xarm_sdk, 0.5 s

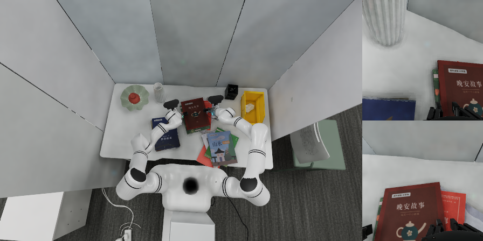R 505 -113 74, 42 23 -87, 25 -96 -14, 19. L 459 57 64, 40 -16 -90, 25 -93 27, 20. Camera 16 49 1310, 30 1 -95, 6 -100 0
right.set_servo_cartesian([505.1, -112.5, 74.4, -171.2, -27.7, 10.5])
right.set_gripper_position(255)
left.set_servo_cartesian([459.1, 57.0, 64.3, 163.2, -19.2, 21.0])
left.set_gripper_position(276)

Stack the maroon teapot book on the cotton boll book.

right.set_servo_cartesian([506.1, -113.8, 69.0, -170.3, -28.0, 9.6])
right.set_gripper_position(254)
left.set_servo_cartesian([464.1, 52.4, 56.6, 163.2, -19.3, 21.2])
left.set_gripper_position(259)
